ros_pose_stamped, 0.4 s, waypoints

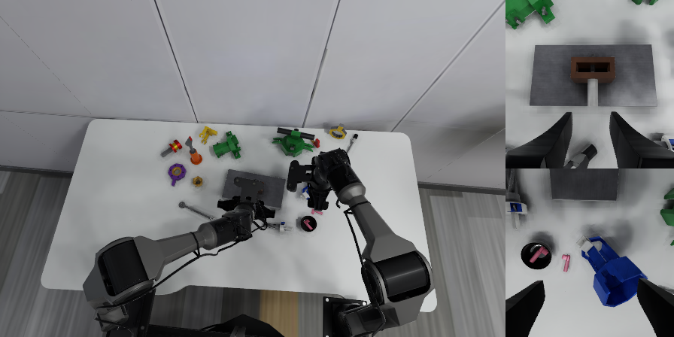R 345 -212 140, 9 -4 -99, 99 -11 10, 96. L 302 -16 87, 49 -6 -87, -14 -99 -1, 41. Camera 58 -45 958, 38 3 -92, 5 -100 -1
right_pose: {position: {x: 0.3445, y: -0.2123, z: 0.1399}, orientation: {x: 0.745, y: 0.665, z: 0.021, w: 0.047}}
right_gripper: {position: 0.0955}
left_pose: {position: {x: 0.3022, y: -0.0162, z: 0.0873}, orientation: {x: 0.964, y: -0.071, z: 0.254, w: 0.014}}
left_gripper: {position: 0.0406}

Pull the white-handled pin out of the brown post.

right_pose: {position: {x: 0.3653, y: -0.2221, z: 0.1360}, orientation: {x: 0.550, y: 0.818, z: -0.054, w: 0.157}}
right_gripper: {position: 0.0949}
left_pose: {position: {x: 0.3049, y: -0.0178, z: 0.0905}, orientation: {x: 0.964, y: -0.066, z: 0.258, w: 0.015}}
left_gripper: {position: 0.0401}
